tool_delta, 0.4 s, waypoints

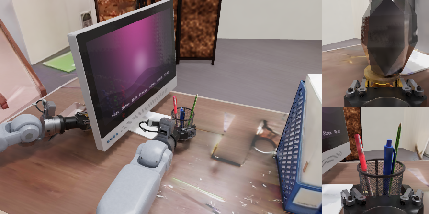R 89 586 774, 39 25 89, 92 0 -40, 81. L -227 616 841, 79 27 55, 57 0 -82, 45. Camera 637, 0 55 83, 100 0 0

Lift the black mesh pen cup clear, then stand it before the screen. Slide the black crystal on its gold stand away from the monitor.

R484492379502501500494 L492400387520503495455
